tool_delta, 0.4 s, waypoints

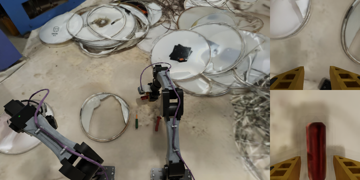R 99 932 581, -34 94 -8, -25 0 97, 43. L -388 721 284, -15 95 28, 91 2 42, 32. Camera 945, 1 83 56, 100 -1 0

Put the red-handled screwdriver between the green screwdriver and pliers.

R510497504502502497502 L500500499500500500499
